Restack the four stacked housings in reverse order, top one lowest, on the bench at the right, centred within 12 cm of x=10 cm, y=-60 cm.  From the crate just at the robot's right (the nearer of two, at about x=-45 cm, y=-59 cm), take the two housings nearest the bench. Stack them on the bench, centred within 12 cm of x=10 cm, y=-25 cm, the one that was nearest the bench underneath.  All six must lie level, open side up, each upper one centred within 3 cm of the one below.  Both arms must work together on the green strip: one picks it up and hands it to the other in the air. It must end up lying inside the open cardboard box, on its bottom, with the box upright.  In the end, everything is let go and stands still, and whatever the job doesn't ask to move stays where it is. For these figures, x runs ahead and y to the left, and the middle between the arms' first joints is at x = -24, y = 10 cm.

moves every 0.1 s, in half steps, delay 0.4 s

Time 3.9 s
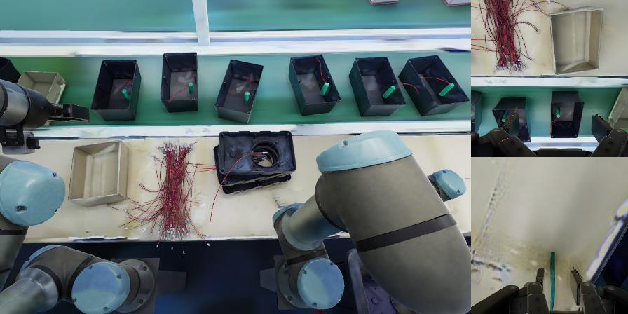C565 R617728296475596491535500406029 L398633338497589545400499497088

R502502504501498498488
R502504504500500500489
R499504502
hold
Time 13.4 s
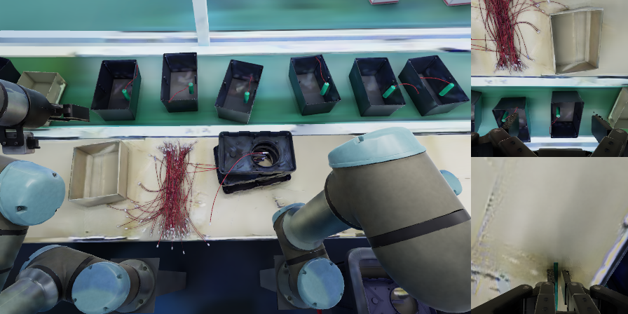C565 R618732297475596491535500406011 L398633338497589545400499497088

hold
hold
R500502500
hold
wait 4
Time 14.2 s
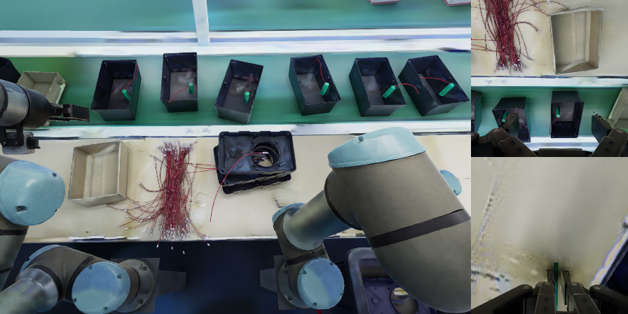C565 R618732297475597491535500406011 L398633338497589545400499497088

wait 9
R500502500500500500488
R500502500500500500488
R500502500500500500488
R498496496
hold
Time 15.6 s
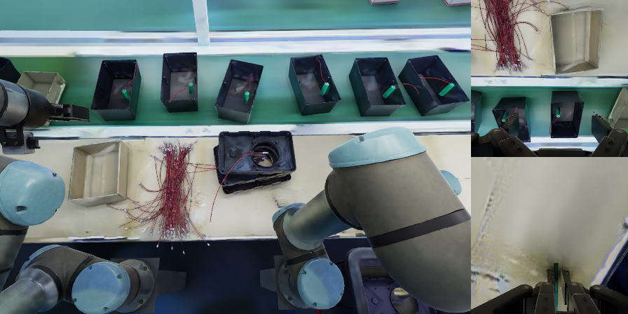C565 R618732297475596491535500406011 L398633338497589545400499497088

R500500500
R500500500
hold
hold
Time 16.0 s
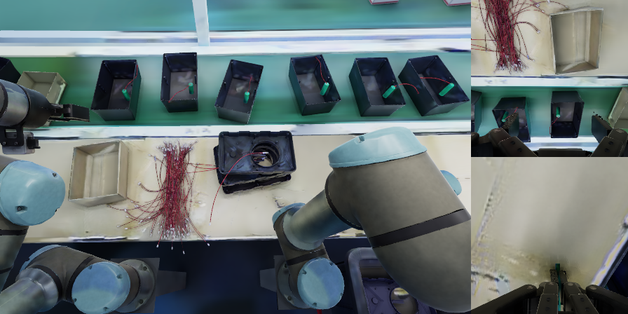C565 R618732297475596491535500406004 L398633338497589545400499497088

hold
hold
R500482500 L513504499500506500500
R500464500 L527510497499512502500
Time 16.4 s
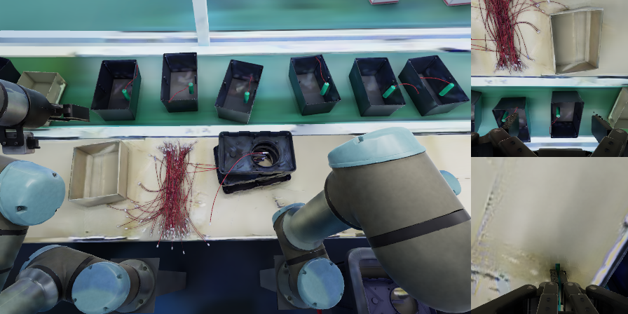C565 R618732297475596491535500406004 L398633338497589545400499497088

R487438505 L556520493496524502500
R470424511500502500496 L573526490495534504500
R432420523500506500496 L600536487495546504500
R405426531500510500496 L614540484495552504500
R380430538500512500496 L625544485495556504500
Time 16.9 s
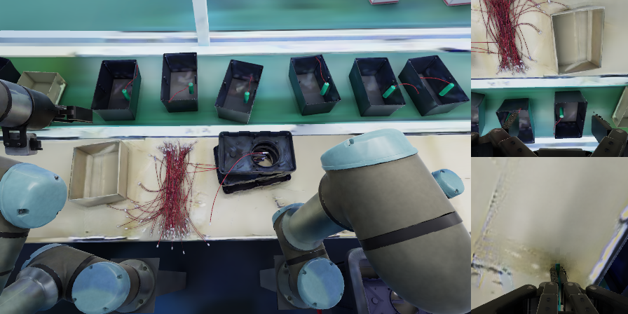C565 R617728297475596491535500406004 L401634337499589545400498502088

R375430539500512500496 L624544484494556505500
R372428542500512500496 L624546484494556505500
R372428542501514498496 L624544484494556505500
R374428541501514498496 L624544484494556505500
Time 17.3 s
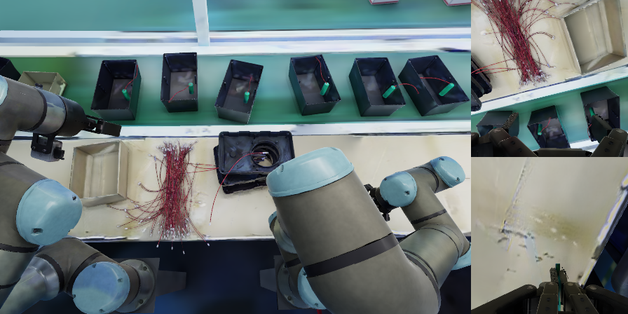C565 R604715301475596492531500405004 L419640335509591541405496530088

R374426541501512498496 L624544484494556505500
R374430541500512500496 L624546484494556505500
R372432542500512500496 L624546487494558505500
R370442543500514500496 L623548489494558505492
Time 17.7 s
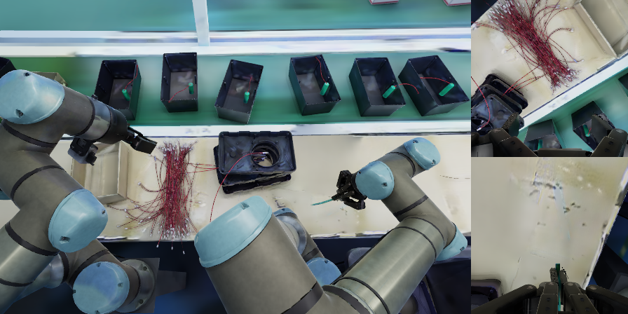C565 R581702308474596494523500403004 L442648332519593532421495561088

R364446544500512500496 L623546491494558505492
R361452544500514500496 L622546493494554505474
R363454546500514500496 L622544493494554505482
R374460541500512500496 L606540496495548504470
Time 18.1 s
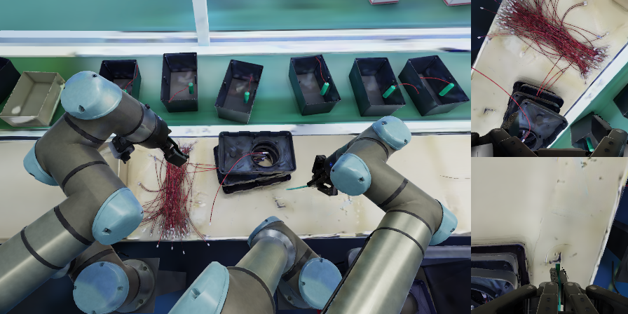C565 R558690315474596496515500401004 L464656330525595520448495585088

R386464537500510500496 L593534497495542504486
R417474527501508498496 L563524500496528502483
R442482520501506498496 L547516499497520500495
R476492510 L522508501500510500495
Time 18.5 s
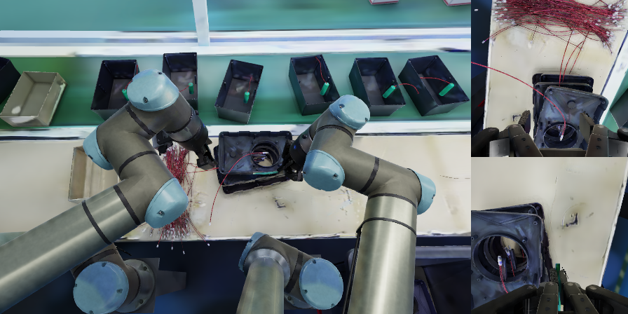C565 R533681323474596498506500400004 L486665328527596508480498598062

R491496506 L510502500
hold
hold
hold
